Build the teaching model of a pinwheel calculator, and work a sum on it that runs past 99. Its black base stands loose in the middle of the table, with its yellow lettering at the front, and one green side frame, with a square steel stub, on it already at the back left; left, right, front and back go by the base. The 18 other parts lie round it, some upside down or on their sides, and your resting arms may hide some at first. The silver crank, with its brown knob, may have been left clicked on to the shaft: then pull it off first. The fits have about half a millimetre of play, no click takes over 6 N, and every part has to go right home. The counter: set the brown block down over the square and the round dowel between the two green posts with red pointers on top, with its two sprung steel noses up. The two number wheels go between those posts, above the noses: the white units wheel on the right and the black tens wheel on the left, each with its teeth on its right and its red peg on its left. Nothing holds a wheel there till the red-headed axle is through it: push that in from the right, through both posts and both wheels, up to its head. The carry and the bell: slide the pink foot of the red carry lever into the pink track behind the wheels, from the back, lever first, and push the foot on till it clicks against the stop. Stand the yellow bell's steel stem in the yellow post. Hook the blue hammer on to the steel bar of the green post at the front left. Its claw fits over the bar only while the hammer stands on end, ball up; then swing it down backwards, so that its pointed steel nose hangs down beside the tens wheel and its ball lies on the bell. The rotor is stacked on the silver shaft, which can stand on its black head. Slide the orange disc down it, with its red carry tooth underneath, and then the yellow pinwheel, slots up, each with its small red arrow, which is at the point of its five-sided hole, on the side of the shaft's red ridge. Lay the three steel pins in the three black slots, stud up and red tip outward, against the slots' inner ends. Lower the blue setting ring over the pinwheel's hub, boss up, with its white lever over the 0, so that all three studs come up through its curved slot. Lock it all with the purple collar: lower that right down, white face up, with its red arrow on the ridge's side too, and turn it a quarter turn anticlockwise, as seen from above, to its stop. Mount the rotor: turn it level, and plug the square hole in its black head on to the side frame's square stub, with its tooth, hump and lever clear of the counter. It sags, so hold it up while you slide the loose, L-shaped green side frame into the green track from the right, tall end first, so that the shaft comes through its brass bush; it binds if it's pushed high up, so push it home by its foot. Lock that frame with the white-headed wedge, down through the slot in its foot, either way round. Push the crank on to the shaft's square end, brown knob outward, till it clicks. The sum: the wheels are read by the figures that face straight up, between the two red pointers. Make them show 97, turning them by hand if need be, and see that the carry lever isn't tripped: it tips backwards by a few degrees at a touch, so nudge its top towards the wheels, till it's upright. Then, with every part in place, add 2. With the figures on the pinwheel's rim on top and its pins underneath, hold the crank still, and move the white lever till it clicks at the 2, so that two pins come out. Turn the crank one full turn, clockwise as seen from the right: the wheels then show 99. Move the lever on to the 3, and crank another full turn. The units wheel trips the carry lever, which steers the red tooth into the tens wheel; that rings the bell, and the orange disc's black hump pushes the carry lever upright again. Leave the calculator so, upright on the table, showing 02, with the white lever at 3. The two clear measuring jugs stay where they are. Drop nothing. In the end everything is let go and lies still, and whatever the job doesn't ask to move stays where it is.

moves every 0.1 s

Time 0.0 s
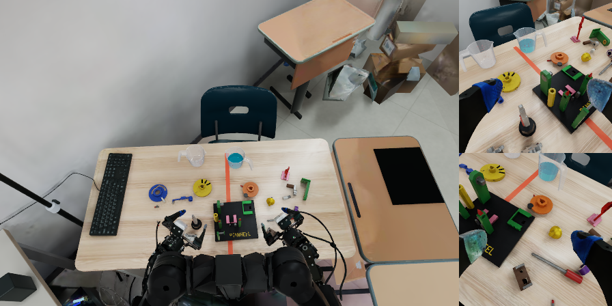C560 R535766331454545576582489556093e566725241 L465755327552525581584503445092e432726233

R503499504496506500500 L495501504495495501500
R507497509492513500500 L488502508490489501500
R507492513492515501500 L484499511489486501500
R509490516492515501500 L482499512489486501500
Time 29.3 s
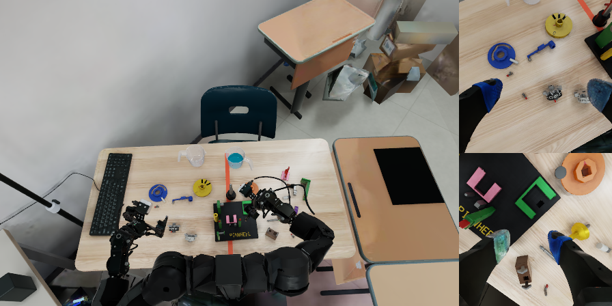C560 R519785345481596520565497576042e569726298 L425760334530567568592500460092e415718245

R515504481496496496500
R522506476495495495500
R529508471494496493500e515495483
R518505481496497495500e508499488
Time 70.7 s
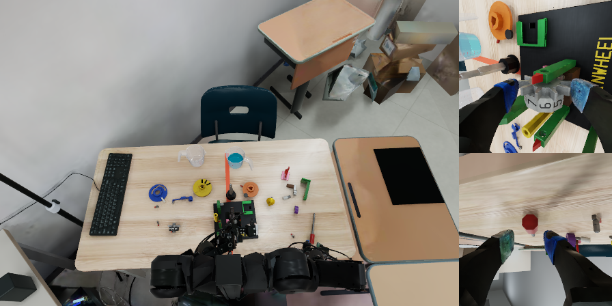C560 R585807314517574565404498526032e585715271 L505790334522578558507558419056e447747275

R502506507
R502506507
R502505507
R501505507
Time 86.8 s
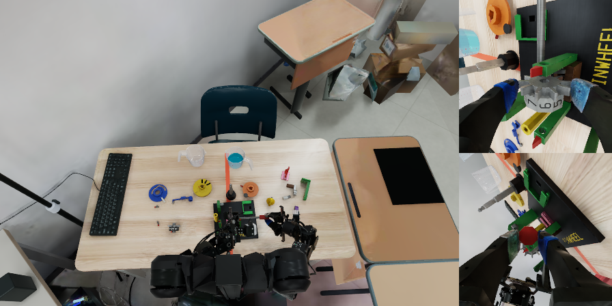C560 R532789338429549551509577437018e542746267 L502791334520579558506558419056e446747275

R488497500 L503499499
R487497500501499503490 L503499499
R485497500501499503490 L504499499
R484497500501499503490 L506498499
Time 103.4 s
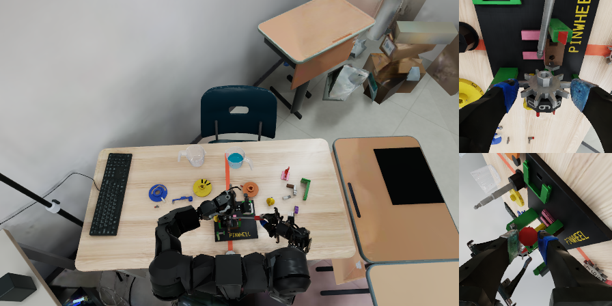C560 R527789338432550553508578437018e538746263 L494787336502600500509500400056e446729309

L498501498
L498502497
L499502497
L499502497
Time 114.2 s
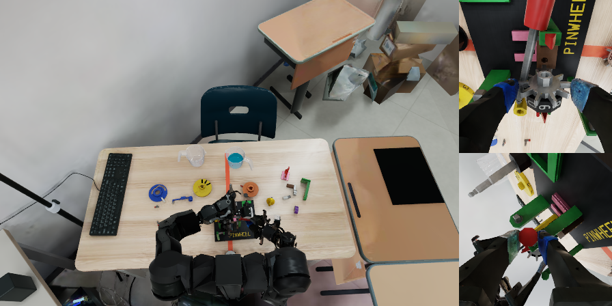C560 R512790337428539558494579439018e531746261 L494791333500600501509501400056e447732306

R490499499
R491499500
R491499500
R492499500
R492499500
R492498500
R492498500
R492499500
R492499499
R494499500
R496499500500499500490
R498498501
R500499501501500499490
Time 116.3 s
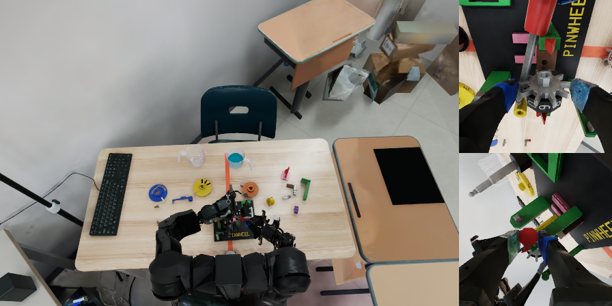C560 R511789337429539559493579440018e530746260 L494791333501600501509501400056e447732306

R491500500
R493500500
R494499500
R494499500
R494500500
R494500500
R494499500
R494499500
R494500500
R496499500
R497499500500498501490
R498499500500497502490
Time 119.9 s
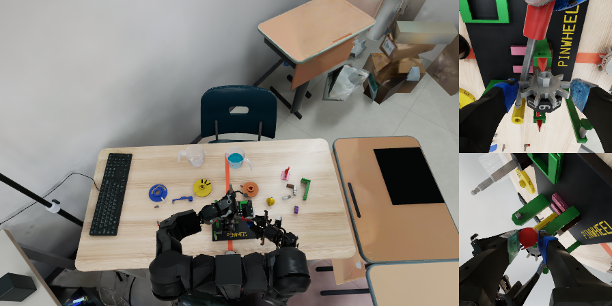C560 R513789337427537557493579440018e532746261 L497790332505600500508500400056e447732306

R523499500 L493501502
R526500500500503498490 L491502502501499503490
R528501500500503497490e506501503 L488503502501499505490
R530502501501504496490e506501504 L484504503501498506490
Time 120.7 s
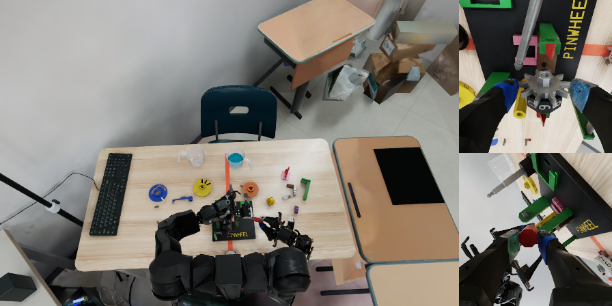C560 R525787334425535557491580440018e538746262 L493791333500600501509501400056e446732306

R525504501500503496490 L504498500
R525504501499503496490 L502499500
R524504500499503496490e505500505
R519504501500503496490e501501505
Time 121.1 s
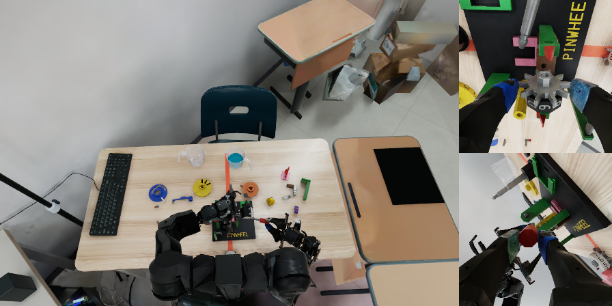C560 R533786333426534558491580441018e541746264 L494791333501600501509501400056e446732306

R513506506498497497490
R508507508497492498490
R510506510497493498490
R508507508497494499490
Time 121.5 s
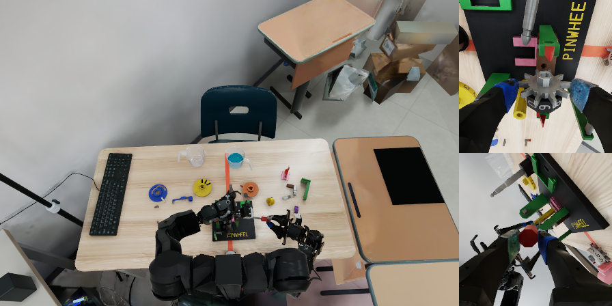C560 R533786335419533548495578438018e546746270 L494791333501600501509501400056e446732306

R507509508496493498490
R507508509496492498490
R507507508497494498490
R507505503498498498490
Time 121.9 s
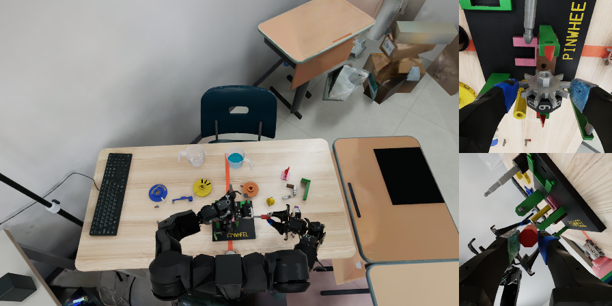C560 R533788338414533539500576435018e551744278 L494791333501600501509501400056e446732306

R505504500
R505503500
R506503499
R505503500
R505503500
R505503500
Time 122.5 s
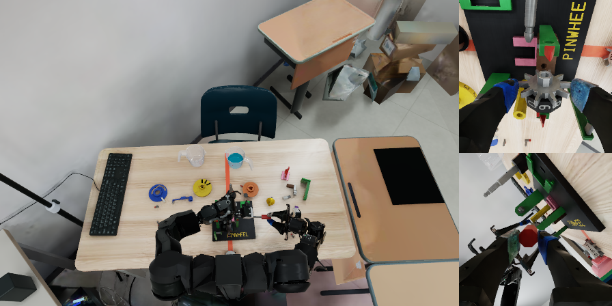C560 R534788338414534538500576435018e551744279 L494791333501600501509501400056e446732306

R504502500
R502501500
hold
hold
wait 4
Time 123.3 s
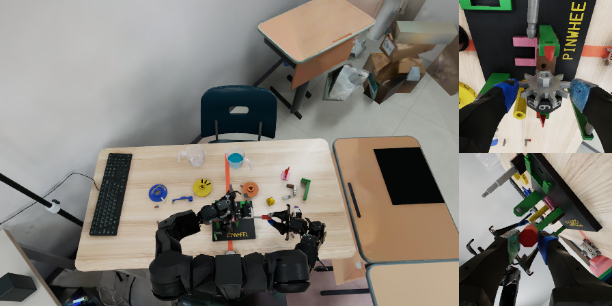C560 R534788338414535538502576435018e552744278 L494791333501600501509501400056e446732306

hold
R502500500
R503500499
R503499496
R503498494
R502499494
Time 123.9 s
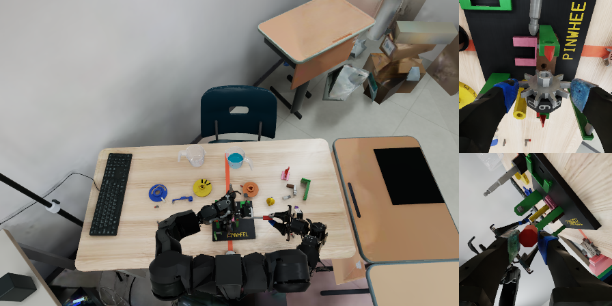C560 R535788337414534539501576435018e552744277 L494791333501600501509501400056e446732306

R501498495
R501497494
R501498493
R500500496
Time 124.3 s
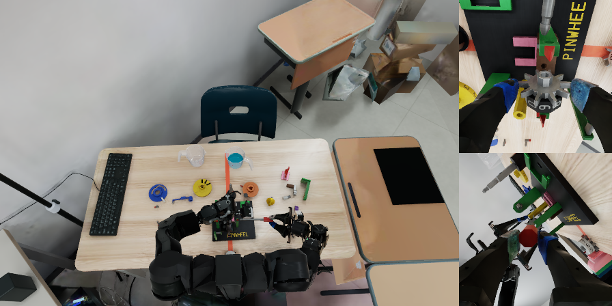C560 R535787335414534539501576435018e553744274 L494791333501600501509501400056e446732306

hold
hold
hold
R500500498
R500500496
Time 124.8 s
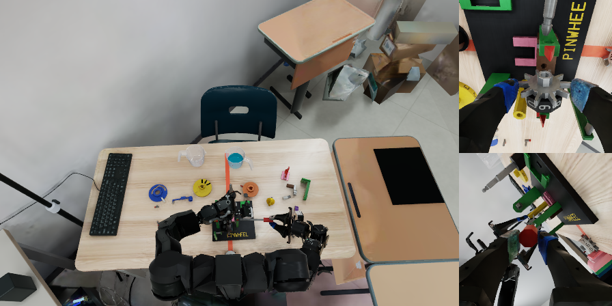C560 R535787334414535539502576435018e553744274 L494791333501600501509501400056e446732306

R498500497
R497500499
R497499500
R496500499
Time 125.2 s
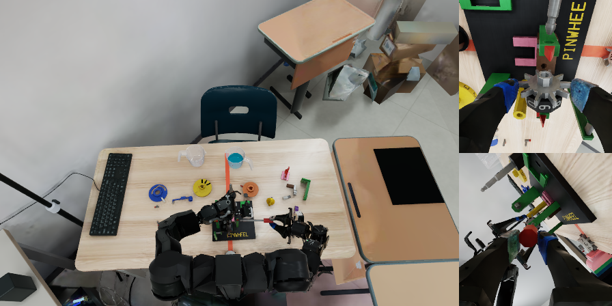C560 R535787334415535539502576435018e553744273 L494791333501600501509501400056e446732306

R495500499
R495500499
R495500500
R495501499
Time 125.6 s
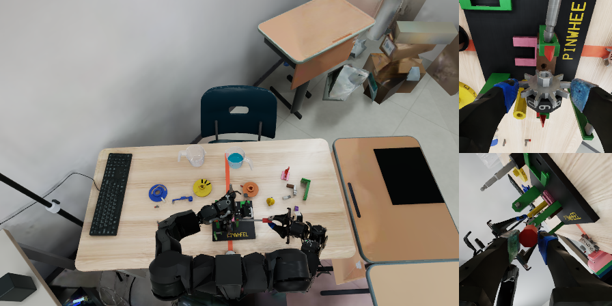C560 R534787334415535539502576435018e552744272 L494791333501600501509501400056e446732306

R496501499
R497501499
R498501499
R498501499
R498501499
R498501499
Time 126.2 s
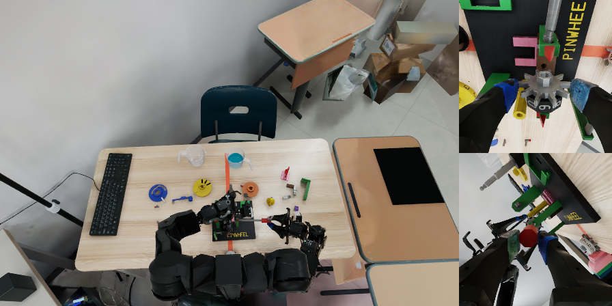C560 R533787334415535539502576435018e551744272 L494791333501600501509501400056e446732306

hold
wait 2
R498500500
R496500500
R497501502503502499490
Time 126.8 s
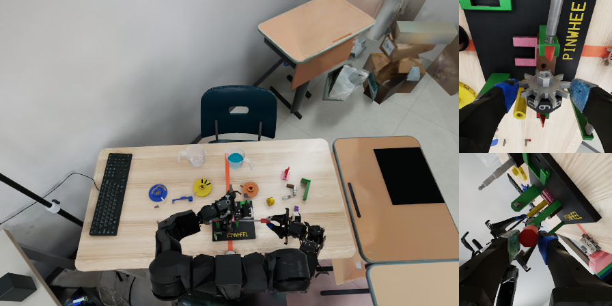C560 R532787333415535539502576435018e550745271 L494791333501600501509501400056e446732306

R500502504506504497490
R502503506507505496490e486504499
R504504508507506495490e485504500
R504504508506507495490
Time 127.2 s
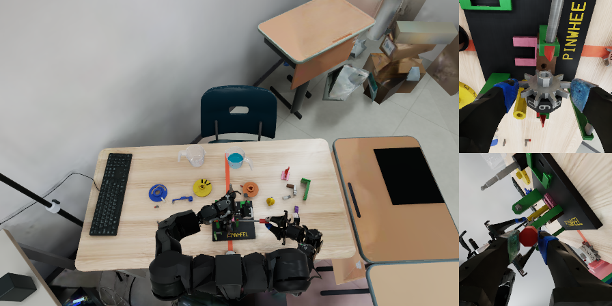C560 R531788334418534545501581441018e546746270 L494791333501600501509501400056e446732306

R504504508507506495490
R504503509507507495490
R504504508507507496490
R504502506505505497490
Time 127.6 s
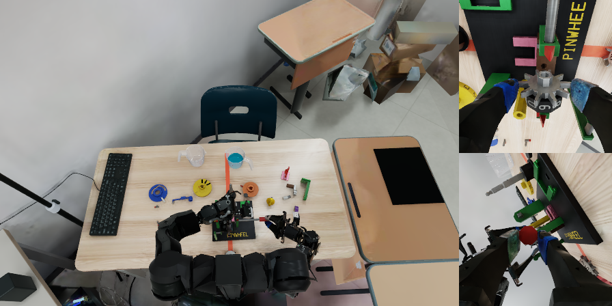C560 R531789336422534553502586449018e543746269 L494791333501600501509501400056e446732306

R504501504501503498490
R504501504500503499490
R504501504
R504501504
R504501503
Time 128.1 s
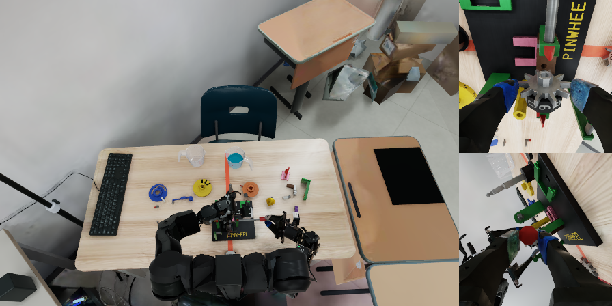C560 R531789336423534554502586449018e543746269 L494791333501600501509501400056e446732306

R504501503
R503500502
hold
hold
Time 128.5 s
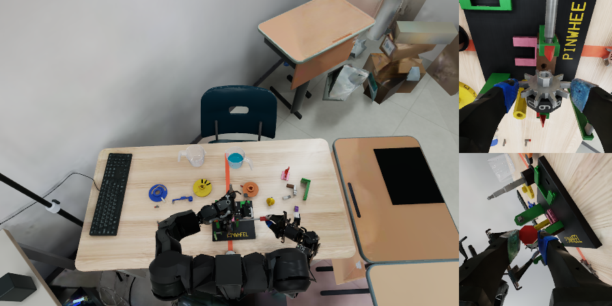C560 R532789337424534555502586449018e543746269 L494791333501600501509501400056e446732306

hold
L504489501
L508479501
L509471502
L506467503
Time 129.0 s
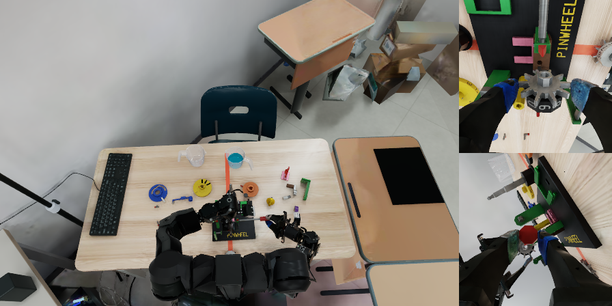C560 R532789337424534555502586449018e543746269 L497783331501600499509499400056e446730308

L496471505502497496490
L485475510504494496490
L472488511503490494490
L468498511504490492490
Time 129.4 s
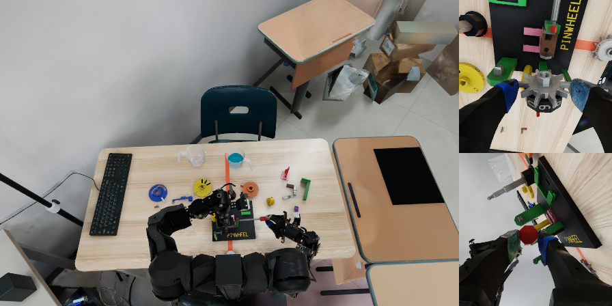C560 R532789337424534555502586449018e543746269 L490776335509600503519502402056e438726308

L468503509503490493490
L470510506502492494490e472494484
L471513508502493494490e475495482
L466516508502492495490
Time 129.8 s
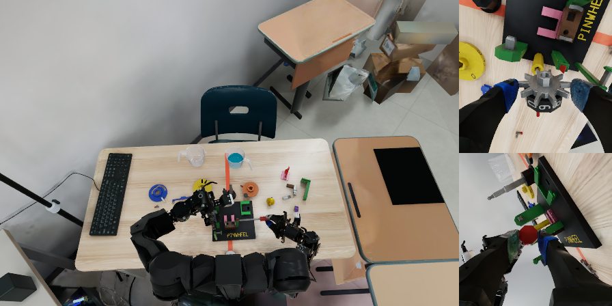C560 R532789337424534555502586449018e543746269 L479780338518598508530503405056e426724301

L468520507501491494490
L468522507501491495490
L469523506501492495490
L471525506501492495490
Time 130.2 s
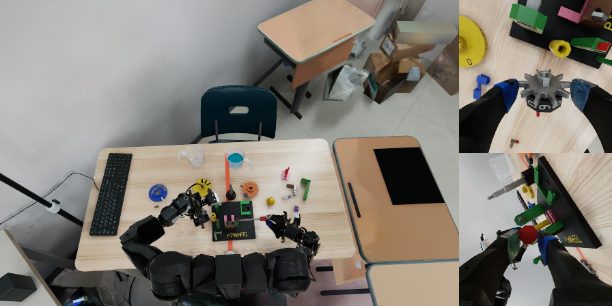C560 R532789337424534555502586449018e543746269 L467788341526596513541502409056e421724295

L474525506501492496490
L479522504500493496490
L483518503500494496490
L489510502501496498490
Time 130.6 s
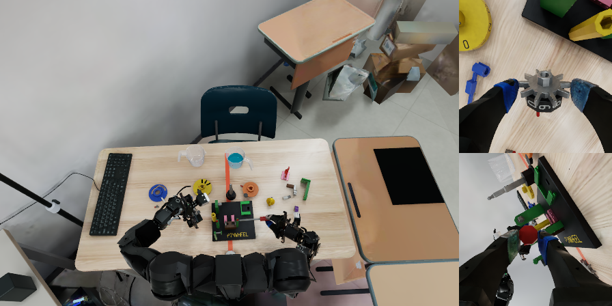C560 R532789337424534555502586449018e543746269 L461795343530594516548500412056e420725292

L493510501
L496510502501498499490
L495511501
L499510500
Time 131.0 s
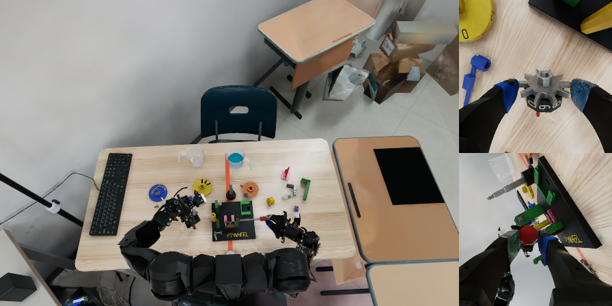C560 R532789337424534555502586449018e543746269 L458799344530594518551501414056e420726291

L499508501500499499490
L499508500
L498508499
L499508499500499499490
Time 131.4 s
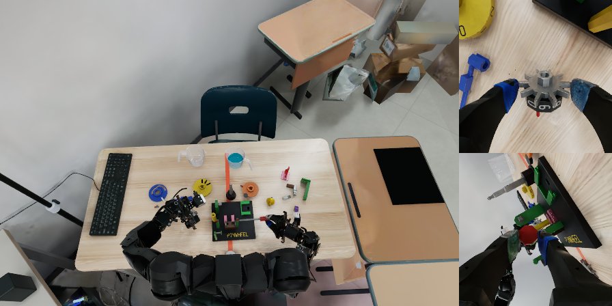C560 R532789337424534555502586449018e543746269 L457802344530593519552501415056e421727291

L500505500
L500503499
hold
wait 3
L501503500
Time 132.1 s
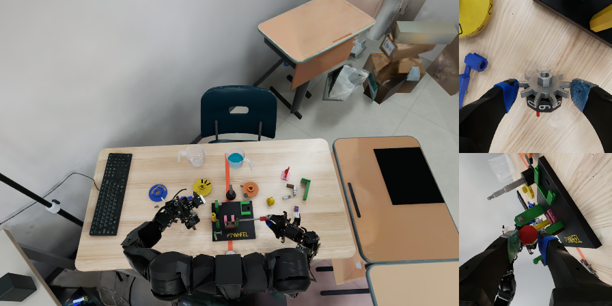C560 R532789337424534555502586449018e543746269 L457804344531593520553500415056e422728291

L500505500499501500490
L500506499
L500506500
L500504500
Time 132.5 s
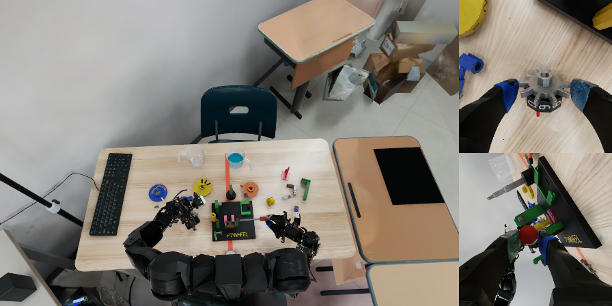C560 R532789337424534555502586449018e543746269 L457806344531593519552500415056e423728292

hold
hold
hold
L500500500500500500518
